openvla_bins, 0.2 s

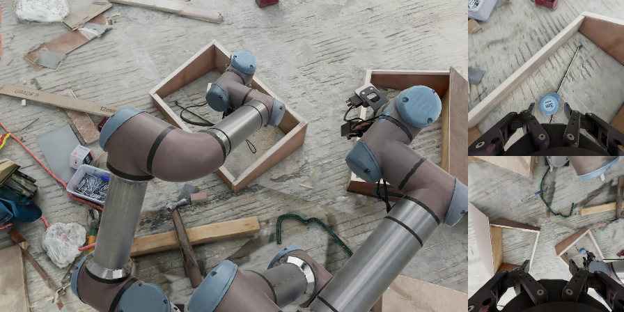R 329 -53 1112, -2 12 99, -100 -1 -2, 88. L -31 -116 1568, -20 52 83, 13 -83 55, 69. Camera 1305, 0 -56 -83

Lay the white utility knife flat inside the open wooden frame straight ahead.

128 128 128 128 128 128 255 100 115 116 127 125 117 202
